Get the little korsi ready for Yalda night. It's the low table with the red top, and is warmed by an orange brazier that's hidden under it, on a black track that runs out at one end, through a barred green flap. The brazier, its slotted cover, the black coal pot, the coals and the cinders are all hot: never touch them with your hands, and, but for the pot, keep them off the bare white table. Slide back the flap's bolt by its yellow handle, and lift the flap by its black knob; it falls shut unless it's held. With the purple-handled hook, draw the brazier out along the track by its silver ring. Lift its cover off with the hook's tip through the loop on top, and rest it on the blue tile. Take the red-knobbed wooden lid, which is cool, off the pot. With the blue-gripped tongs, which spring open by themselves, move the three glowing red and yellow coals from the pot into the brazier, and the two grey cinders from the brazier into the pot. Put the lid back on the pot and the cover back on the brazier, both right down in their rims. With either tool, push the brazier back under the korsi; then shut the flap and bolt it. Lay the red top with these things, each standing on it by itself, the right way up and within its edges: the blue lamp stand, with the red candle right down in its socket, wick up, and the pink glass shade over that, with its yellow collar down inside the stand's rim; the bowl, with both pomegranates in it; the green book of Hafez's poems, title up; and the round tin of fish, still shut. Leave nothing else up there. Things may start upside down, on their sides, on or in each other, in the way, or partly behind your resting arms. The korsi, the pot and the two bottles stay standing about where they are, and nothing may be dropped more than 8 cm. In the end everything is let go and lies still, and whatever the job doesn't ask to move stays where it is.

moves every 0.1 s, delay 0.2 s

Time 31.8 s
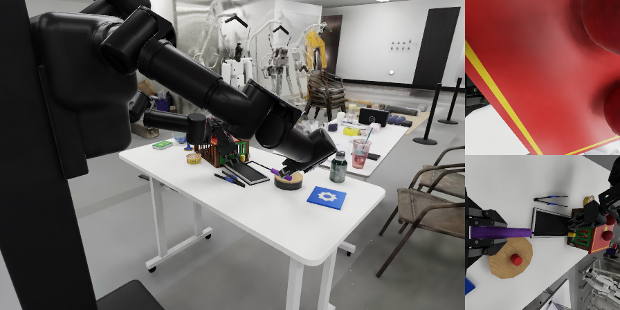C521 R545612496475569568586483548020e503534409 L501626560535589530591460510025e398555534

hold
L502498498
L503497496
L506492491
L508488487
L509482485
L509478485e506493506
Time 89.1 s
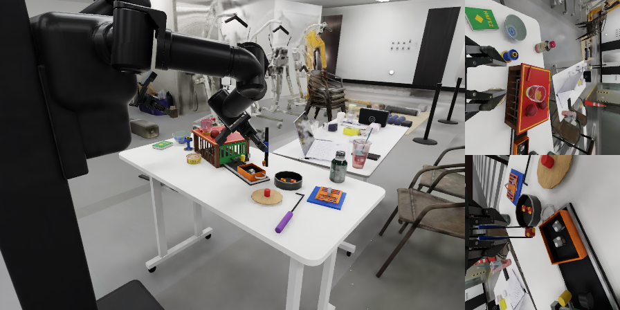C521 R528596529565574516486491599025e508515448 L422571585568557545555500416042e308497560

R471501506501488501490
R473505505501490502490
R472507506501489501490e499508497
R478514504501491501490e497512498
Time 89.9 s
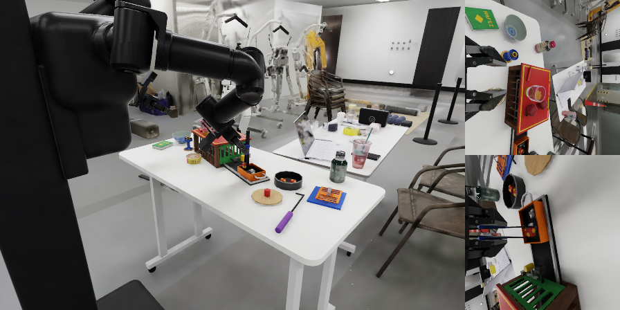C521 R510604533556575534462487591025e507519447 L422571585568557545555500416042e308497560

R499512499
R499507500
R499505500
R499503501
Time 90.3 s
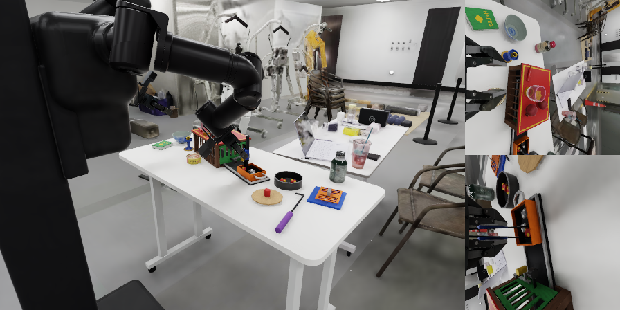C521 R510607533556575534462487592024e506521448 L422571585568557545555500416042e308497560

R499502501
R498501501500500500514
hold
hold
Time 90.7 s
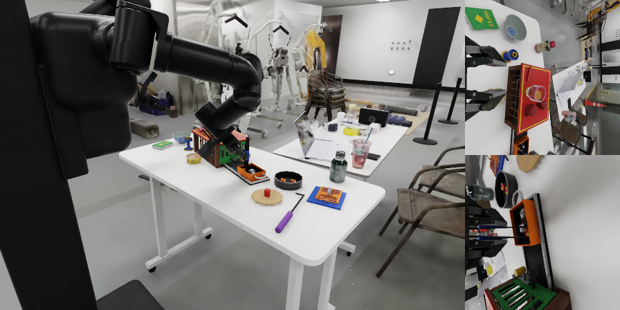C521 R510608533556575534462487591027e506521448 L422571585568557545555500416042e308497560

R500501500500500500491
R500501499500500500490
R500500500500500500492
hold
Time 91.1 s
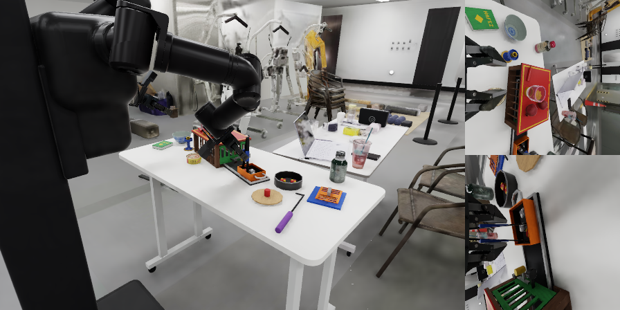C521 R510608533556575534462487591030e506521448 L422571585568557545555500416042e308497560

hold
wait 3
R500497500
R500493500
R500485500
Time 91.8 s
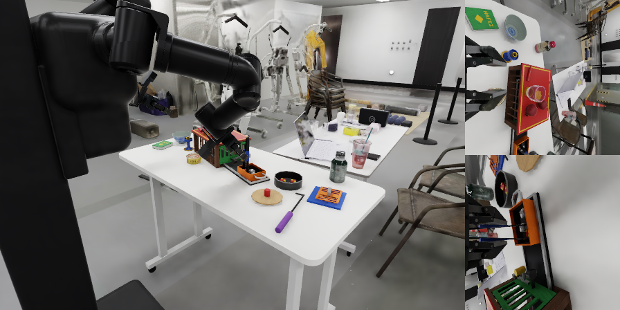C521 R510608533556575534462487591029e506521448 L422571585568557545555500416042e308497560

R502478500
R502474501
R503474501
R503480501
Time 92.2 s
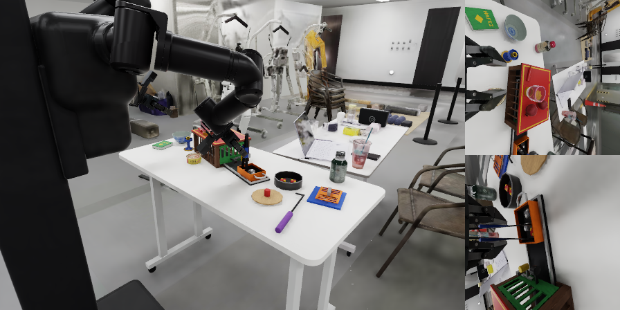C521 R509601533556576534462487591029e507518447 L422571585568557545555500416042e308497560

R503486501
R502493500
R501496500
R501498500
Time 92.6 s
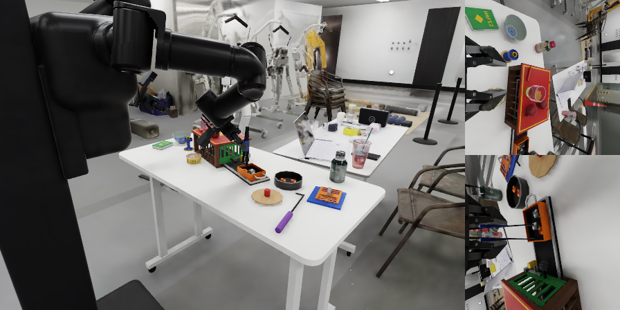C521 R509596533556575534461487591029e509515446 L422571585568557545555500416042e308497560

R502498500
R502498500
R502498501
hold
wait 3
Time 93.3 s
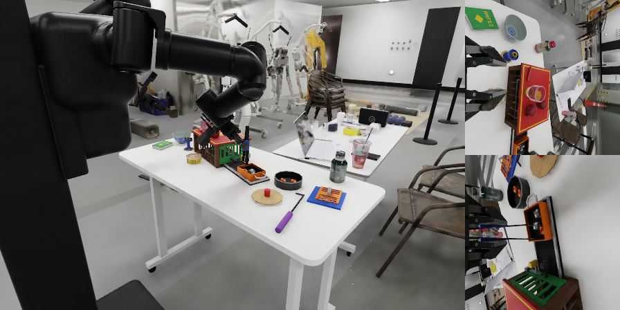C521 R510595533556575534462487591029e509514446 L422571585568557545555500416042e308497560

R503501500499498499500
R504501500499495499500
R509503500498490498500
R513504500496487497500
R516504500496485497500
R517504501496484497500
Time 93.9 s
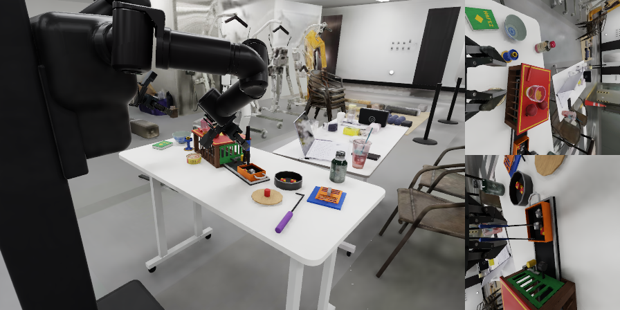C521 R512597534553575539450491586029e510511444 L422571585568557545555500416042e308497560

R515509499496488497500
R512513499497492497500
R505519499498496499500
R500521499
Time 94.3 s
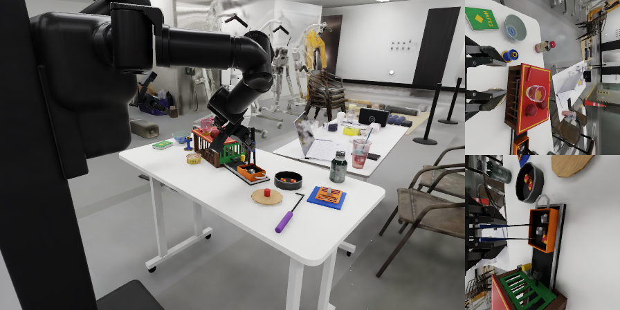C521 R518601534548575544435498576029e511509443 L422571585568557545555500416042e308497560

R497520499
R497517499
R498511500
R498508499
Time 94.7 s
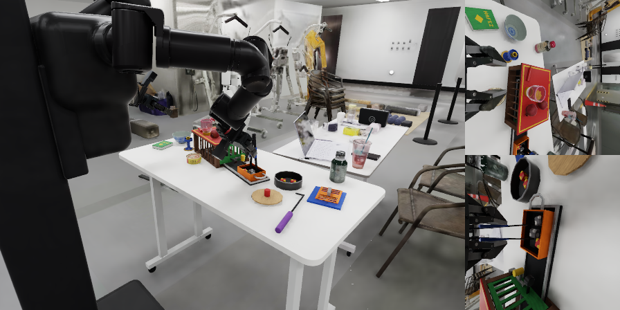C521 R518606534548576544434498575029e510511444 L422571585568557545555500416042e308497560

R498505500500499500487e499506497
R498503500500499500487
R499502499500500501490
R500502498500500500492
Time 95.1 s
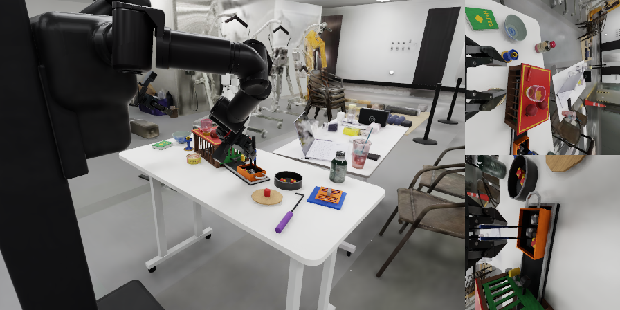C521 R518608534548575545434498575024e510513444 L422571585568557545555500416042e308497560

R499502499500500500492
R499502499500500500492
R499498499
R499494499
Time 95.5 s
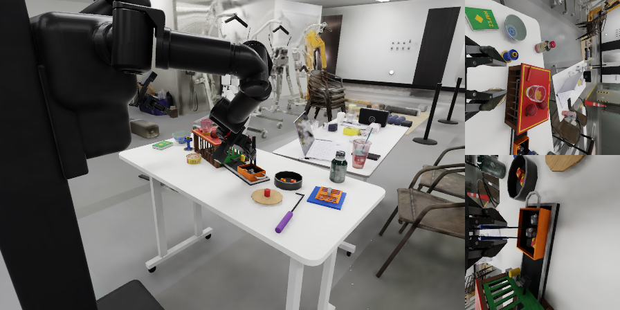C521 R518608534548575545434498575024e510513444 L422571585568557545555500416042e308497560

R499486499
R501478501
R501474502
R502474502
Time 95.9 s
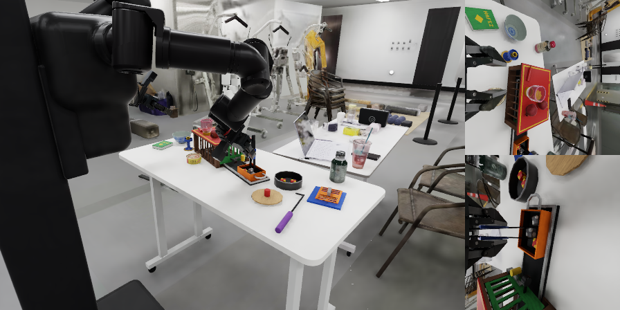C521 R517603533548576544434498575024e511510442 L422571585568557545555500416042e308497560

R501480502
R501486502
R500493501
R501496501
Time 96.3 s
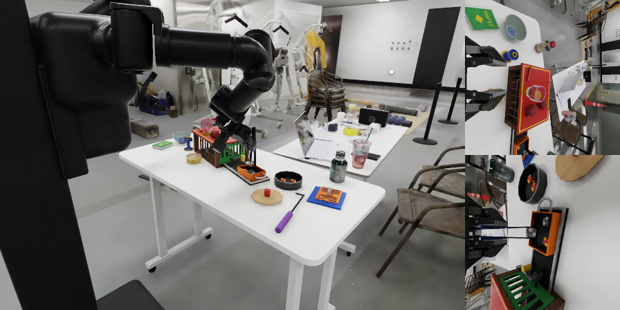C521 R517597534548576545434498575024e512507441 L422571585568557545555500416042e308497560

R501498501
R501498501
hold
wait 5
R506500498
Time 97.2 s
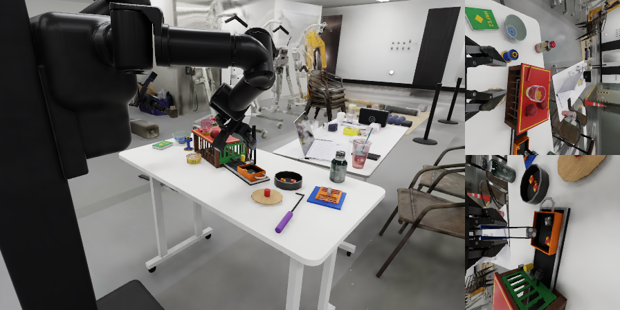C521 R518596534548576545434498575024e512506440 L422571585568557545555500416042e308497560

R512500496499500499490
R524500493498500498490
R532500491498500498490
R526500492
R526500492498501498490
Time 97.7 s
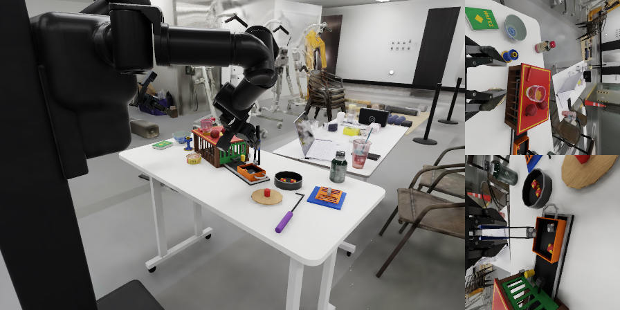C521 R527596531550575543434501575024e513505438 L422571585568557545555500416042e308497560

R530501491497500498490
R537500490498500497490
R536501489498500497490
R536503488497500497490
